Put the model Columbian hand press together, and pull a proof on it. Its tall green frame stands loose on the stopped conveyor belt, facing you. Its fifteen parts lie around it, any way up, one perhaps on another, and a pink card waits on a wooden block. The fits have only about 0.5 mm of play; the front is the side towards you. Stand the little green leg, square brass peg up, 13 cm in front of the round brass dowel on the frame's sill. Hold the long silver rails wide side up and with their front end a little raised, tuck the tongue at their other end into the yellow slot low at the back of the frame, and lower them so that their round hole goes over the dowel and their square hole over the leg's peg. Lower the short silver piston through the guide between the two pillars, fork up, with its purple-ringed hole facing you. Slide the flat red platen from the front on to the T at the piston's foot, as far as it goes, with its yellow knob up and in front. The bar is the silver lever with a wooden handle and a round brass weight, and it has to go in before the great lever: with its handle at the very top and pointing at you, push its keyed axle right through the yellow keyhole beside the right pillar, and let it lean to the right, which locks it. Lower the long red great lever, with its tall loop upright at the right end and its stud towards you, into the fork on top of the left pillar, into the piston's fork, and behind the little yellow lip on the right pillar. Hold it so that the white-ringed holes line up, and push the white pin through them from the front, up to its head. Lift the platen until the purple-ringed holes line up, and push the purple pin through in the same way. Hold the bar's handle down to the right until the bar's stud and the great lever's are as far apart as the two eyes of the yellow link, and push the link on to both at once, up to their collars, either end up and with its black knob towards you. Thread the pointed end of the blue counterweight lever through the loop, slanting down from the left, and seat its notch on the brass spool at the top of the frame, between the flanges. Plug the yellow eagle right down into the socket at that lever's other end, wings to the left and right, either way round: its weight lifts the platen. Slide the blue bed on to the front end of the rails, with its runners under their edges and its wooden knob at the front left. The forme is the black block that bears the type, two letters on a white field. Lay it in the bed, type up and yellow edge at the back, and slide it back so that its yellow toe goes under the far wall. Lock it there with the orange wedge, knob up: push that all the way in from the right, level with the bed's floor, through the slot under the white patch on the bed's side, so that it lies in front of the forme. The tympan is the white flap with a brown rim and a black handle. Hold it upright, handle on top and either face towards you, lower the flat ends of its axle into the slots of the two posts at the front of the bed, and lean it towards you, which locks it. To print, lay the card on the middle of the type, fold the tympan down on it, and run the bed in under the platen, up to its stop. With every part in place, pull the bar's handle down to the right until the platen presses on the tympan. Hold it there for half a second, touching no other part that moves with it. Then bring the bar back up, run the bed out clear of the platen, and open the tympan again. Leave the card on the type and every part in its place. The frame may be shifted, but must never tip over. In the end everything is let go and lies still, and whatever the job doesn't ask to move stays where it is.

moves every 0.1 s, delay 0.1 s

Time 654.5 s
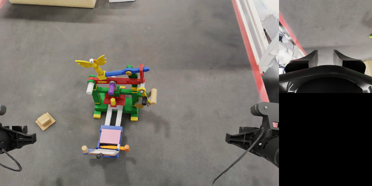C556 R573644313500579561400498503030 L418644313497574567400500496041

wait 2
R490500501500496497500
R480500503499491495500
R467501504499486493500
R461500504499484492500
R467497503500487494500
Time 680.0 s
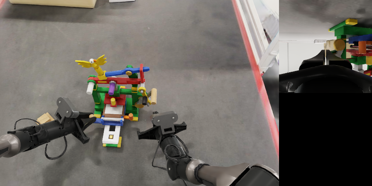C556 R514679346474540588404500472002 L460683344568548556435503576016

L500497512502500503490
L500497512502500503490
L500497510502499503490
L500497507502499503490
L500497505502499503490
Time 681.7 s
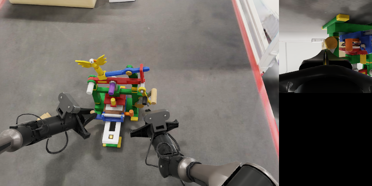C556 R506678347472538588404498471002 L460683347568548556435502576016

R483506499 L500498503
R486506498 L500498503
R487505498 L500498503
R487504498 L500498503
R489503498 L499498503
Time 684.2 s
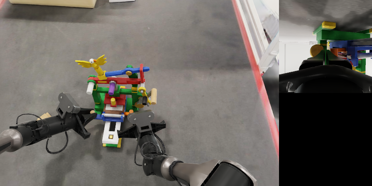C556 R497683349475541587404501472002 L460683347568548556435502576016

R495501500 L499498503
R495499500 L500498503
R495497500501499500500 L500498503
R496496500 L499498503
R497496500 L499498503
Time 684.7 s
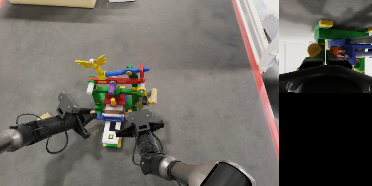C556 R496683349475541587404501472002 L460683347568548556435502576016

R497497500 L500498503
R497497500 L500498503
R497497500 L499498502
R497497500 L499498502
R498497500 L499498502
R498497500 L499498502
R498498500 L499498502
R498498500 L499498502
R499498500 L499498502
R499498500 L499498502
R499498500 L499498502
R499498500 L500498502
R499498500 L499498502
L499498502
L500498502
L499498502
L499498502
R504495501502500500500 L499498502
R508490501 L499498502
R514491501503500500500 L500498502
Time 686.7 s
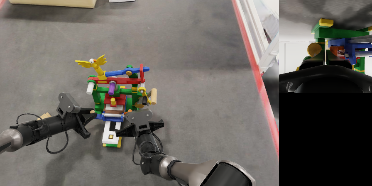C556 R496682349474540588404501471002 L460682348567548556435502576016

R519496499 L500498502
R526502498 L499500503501501501490
R534505498498503500500 L498502504500502501490
R536508498497503500500 L499501506
R533510498496503501500 L499501506
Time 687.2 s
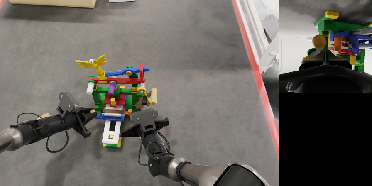C556 R500678348471537588405503468002 L460682349567548556435502576016

R527512499496503501500 L499501505
R520511500496504500500 L499502506
R515510500497504500500 L500503508500500502490
R513510500497504500500 L501503509
R513511500497504500500 L502504509
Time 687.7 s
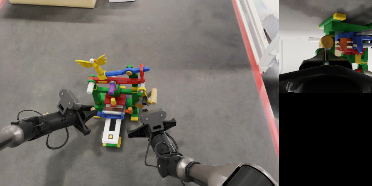C556 R505678347470538588406502467002 L460682351568548555436502577016

R513511500497504500500 L501501507500500501490
R513511500497504500500 L500499506500499501490
R511508501497503500500 L499497506501499500490
R508505502498503500500 L500498505
R505504501 L500498504
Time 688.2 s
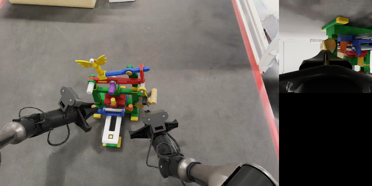C556 R507679347472540587405501469002 L460682353568548555436503577016

R502503500 L499498503
R501502500 L499498503
L500498503
L500498503
L499498503
L499498503
L500498503
L499498503
L499498503
R485499496498495502500 L500498503
R471496493496491504500 L499498503
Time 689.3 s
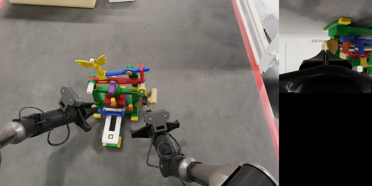C556 R508680347473541587405500470002 L460683353568548555436502577016

R460491489494487506505 L499498503
R452484486494484508505 L499498503
R458483487495485507500 L500498503
R459480484495485506500 L499498503
R458479482494485505500 L499498503
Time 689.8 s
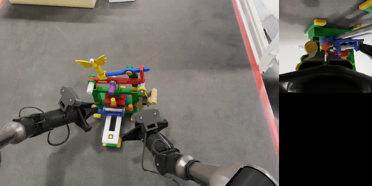C556 R495679343457546578411491456003 L460683353568548555436503577016

R463480483495487504500 L500498503
R465478480493486502505 L500498503
R465476475492485499505 L499498503
R472478480493488499500 L499498503
R480476480494491494500 L500498503
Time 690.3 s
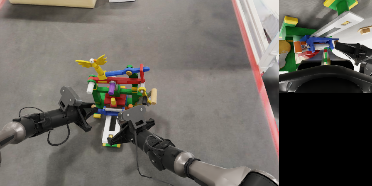C556 R482675336444554562420483442005 L460683353568548555436503577016

R486474480493492490500 L500498503
R495473483494495487500 L499498503
R503473492498500489500 L499498503
R515471499501506486500 L500498503
R520470505504509487505 L500498503
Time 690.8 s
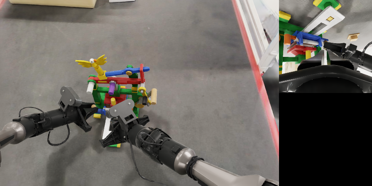C556 R480667331449567553422490438005 L460683353568548555436503577016

R521470507505510489505 L499498503
R520472508505510491500 L499498503
R520473508505510492500 L500498503
R521473508506510493500 L500498503
R522471508507511493500 L499498503
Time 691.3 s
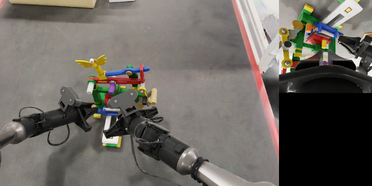C556 R488658335466570563415505448010 L460683353568548555436503577016

R522471508508511494500 L499498503
R523470508508512494500 L499498503
R523475509507512494500 L500498503
R523480510507513493500 L499498503
R523484510507513492500 L499498503
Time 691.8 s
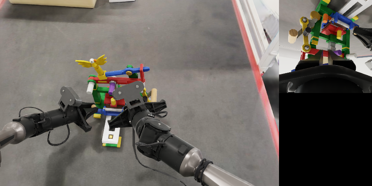C556 R495648339480566573409514462010 L460683353568548555436503577016

R524485510507514492500 L499498503
R525488511508516491500 L500498503
R525491512508517491500 L500498503
R524494511508517491500 L499498503
R519495508506513492500 L500498503
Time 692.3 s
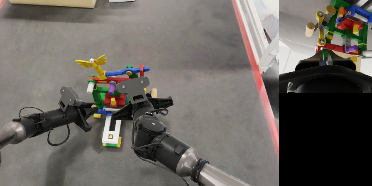C556 R501645342494561579405521477010 L460683353568548555436503577016

R516497508507513493500 L500498503
R515497508508513493500 L500498503
R516498508509514492500 L499498503
R516497507508513492500 L499498503
R517494508510513493500 L499498503
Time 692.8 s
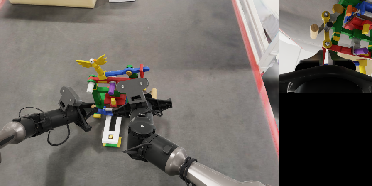C556 R503647345504557582404524489010 L460683353568548555436503577016

R518491509512514495500 L499498503
R517489508512514495500 L500498503
R516488505510511495500 L500498503
R515487502508508494500 L499498503
R515486501507507494500 L499498503
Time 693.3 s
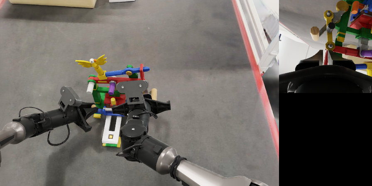C556 R504648347511552585403524499010 L460683353568548555436503577016

R515487501506507493500 L500498503
R515487500506507493500 L500498503
R514489500505506494500 L499498503
R512492500503505495500 L500498503
R510495500502504497500 L500498503
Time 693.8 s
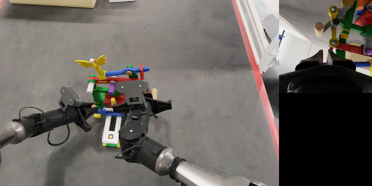C556 R506646347516547587404528502010 L460683353568548555436503577016

R507497500501503498500 L499498503
R504499500 L499498503
L500498503
L499498503
L499498503
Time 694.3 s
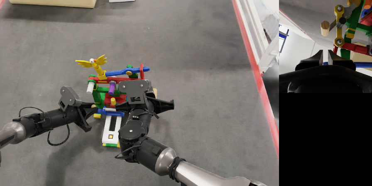C556 R508645347519546587405530506010 L460683353568548555436503577016

L500498503
R504509502499500499500 L500498503
R507517503498500499500 L499498503
R510525502 L499498503
R512530502498501500500 L500498503
R514525501497502504500 L500498503
R516519499495503508500 L499498503
R519519499491503513500 L499498503
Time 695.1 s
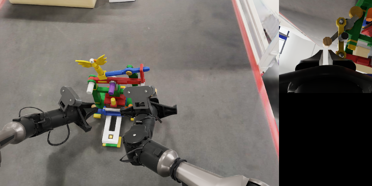C556 R511653347520548586405530506010 L460683353568548555436503577016

R522521498488503517500 L500498503
R522527498485502519500 L499498503
R519532497484502520500 L499498503
R513535497484500521500 L500498503
R507536497484499522500 L500498503
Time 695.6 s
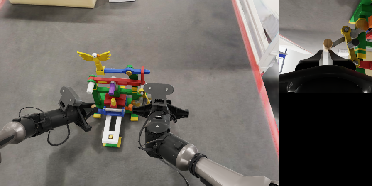C556 R519660348511562578401509507010 L460683353568548555436503577016

R501539498483498522500 L500498503
R497539498484498522500 L499498503
R495530498488498517500 L499498503
R490526499490498517500 L500498503
R487525500490497519500 L499498503
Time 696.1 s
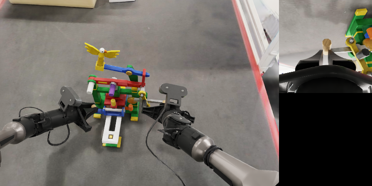C556 R523672348496575566401488508010 L460683353568548555436503577016

R486522501491497519500 L499498503
R485519501493498518500 L500498503
R484514503495498517500 L500498503
R483510506497499517500 L499498503
R484508507498499515500 L499498502
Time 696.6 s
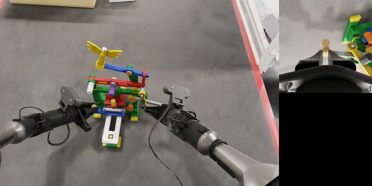C556 R522678348483580558404474508010 L461682354568548556436502577016

R485505507499499514500 L499498502
R488503506500499510500 L499499502
R491503505500500507500 L499499502
R493505502500500504500 L499499502
R494506500499500503500 L499499502
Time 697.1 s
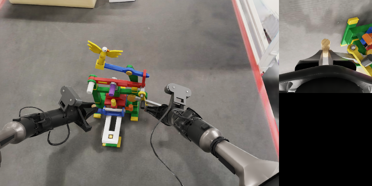C556 R521679348480581555404471507010 L461682354568548556436502577016

R495508498499500502500 L499499502
R495508498498501503500 L499499502
R495508498498501504500 L499499502
R495508498498502505500 L499499502
R495508498498502505500 L499499502
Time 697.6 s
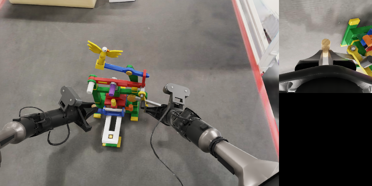C556 R521679348481581556403475505010 L461682354568548556436502577016

R495508498498502505500 L499499502
R495508498498502506500 L499499502
R495507499498502505500 L499499502
R496506499498501504500 L499499502
R496506499499501503500 L499499502
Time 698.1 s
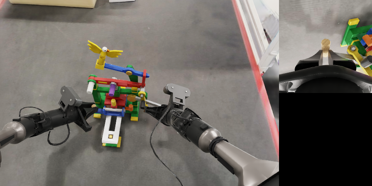C556 R521680348481581555404473506010 L461682354568548556436502577016

R497504499 L499499502
R497504499 L499499502
R497504499 L499499502
R497503499 L499499502
R497503499 L499499502
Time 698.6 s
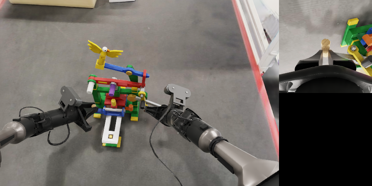C556 R521680348480581555405471508010 L461682354568548556436502577015

R497503499 L499499502
R501502496500499497500 L499499502
R504501493501499494500 L499499502
R508492495505501489500 L499499502
R512482496508502484500 L499499502
R515472497511504481500 L499499502
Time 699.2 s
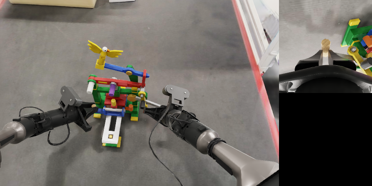C556 R521680348484580558403476506010 L461682354568548556436502577015

R517463499514505479500 L499499502
R515456502516506480500 L499499502
R512450504518506480500 L499499502
R506450506519505480500 L499499502
R503451507520504480500 L499499502
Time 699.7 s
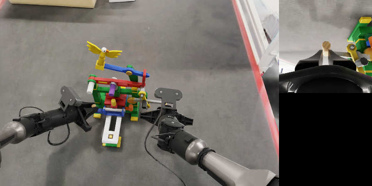C556 R522671346508572569400505506010 L461682354568548556436502577015

R498449508521503481500 L499499502
R496449508521503481500 L499499502
R490450506521502482500 L499499502
R486451505521501483500 L499499502
R483453504517500487500 L499499502
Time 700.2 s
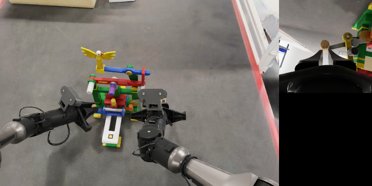C556 R517661347520557580403525507010 L461682354568548556436502577015

R481455503514499491500 L499499502
R483451503510499497500 L499499502
R489446503508500501500 L499499502
R499453503507502501500 L499499502
R507462502507503499500 L499499502
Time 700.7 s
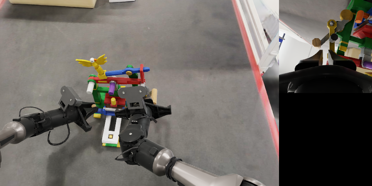C556 R506653347516551584404528501010 L461682354568548556436502577015

R511468501507504498500 L499499502
R511468502508504499500 L499499502
R511468502508504499500 L499499502
R510467502508504499500 L499499502
R509471502508503499500 L499499502
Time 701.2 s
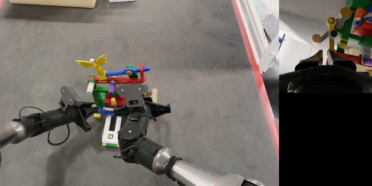C556 R506650347518550585404529503010 L461682354568548556436502577015

R506479502506502499500 L499499502
R503490501503501499500 L499499502
R501497500 L499499502
L499499502
L499499502
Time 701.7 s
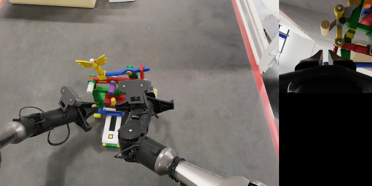C556 R508645348520546587405529506010 L461682354568548556436502577015

L498494498501498499490
L496490493501497498490
L496493485501498498490
L496495477
L497496473
L497497471500499498490
L498498470
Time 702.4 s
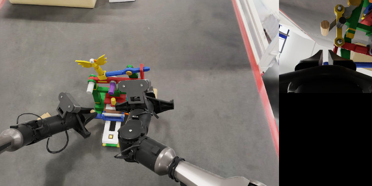C556 R508645347520546587405529506010 L460682346567548557435502576015

L498499469499500498490
L498499469
L498500469
L499501468499501498490
L499502469
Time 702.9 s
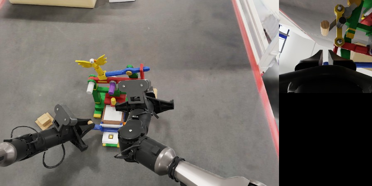C556 R508645347520546587405530506010 L459682336567548556435502576016

L499502468
L499503468499501498490
L499502468
L499501471
L500501477
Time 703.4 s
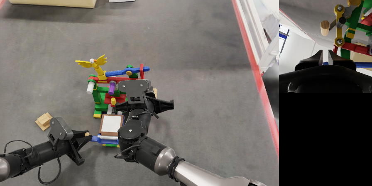C556 R508645347520546587405530506010 L458683325568548556435503576015

L500500481
L499499483
L499498484500500498490
L499498485
L500498489
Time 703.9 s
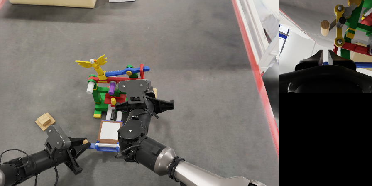C556 R508645347520546587405530506010 L457683319567548556435503576015

L500499491501501499490
L499499490
L499500489501501500490
L499500491
L500500493
